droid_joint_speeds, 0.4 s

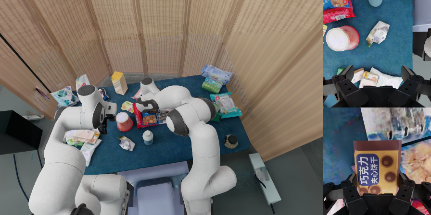R joints 14 37 12 -106 -11 141 85, 577 28 40, 0 0 -100, -99 12 0, 65. L joints 0 -41 1 -154 1 112 45, 324 256 298, -2 1 -100, -100 -1 2, 85. Camera -97 -30 1200, 50 -2 -86, -4 -100 0

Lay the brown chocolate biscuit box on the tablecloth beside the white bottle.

[-0.23, -0.56, 0.06, -0.65, 0.12, 0.10, -0.20, 0.71, 0.00, 0.00, 0.00, 0.00, 0.00, 0.00, 0.00, 0.00]
